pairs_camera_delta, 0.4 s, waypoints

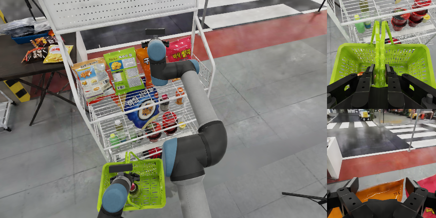R -46 -364 1004, -6 -44 89, 100 -5 5, 85. L -172 315 871, -5 9 99, 99 -8 6, 19. Camera 1634, 0 -66 -76

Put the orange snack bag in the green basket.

R: position x=+0 y=+2 z=+1 rotation rx=+0.1 ry=+0.0 rz=+0.1 grip=+1 | L: position x=+0 y=+0 z=+0 rotation rx=-0.1 ry=+0.0 rz=+0.0 grip=-19
